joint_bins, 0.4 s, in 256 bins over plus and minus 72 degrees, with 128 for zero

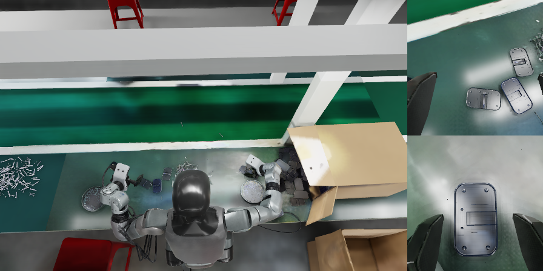R joints -33 -53 12 30 8 9 70, 297 -252 28, 31 50 -81, 84 -54 -1, 56. L joints -5 49 53 -42 2 84 -83, 220 286 176, 75 -28 -60, -34 -94 2, 82. Camera -145 -21 1158, 49 0 -87, 1 -100 0

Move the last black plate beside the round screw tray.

126 133 130 139 125 120 126 175 128 128 128 128 128 128 128 255
